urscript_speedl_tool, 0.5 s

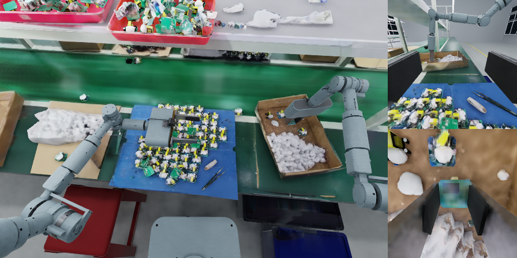R 471 772 460, 0 99 13, 99 -2 12, 36. L 3 619 330, 100 0 -9, -9 0 -100, 88. Base. Head 0 62. Camera 815, 0 88 47, 100 0 0

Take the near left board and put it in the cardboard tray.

speedl(in_tool([-0.003, 0.001, 0.029, 0.01, -0.10, -0.01]), a=5) # right
rq_move(105) # right
speedl(in_tool([0.000, 0.000, 0.000, 0.00, 0.00, 0.00]), a=5) # left
rq_move(0) # left
set_base([0.000, 0.000, 0.002])
set_head([0.00, 0.00])
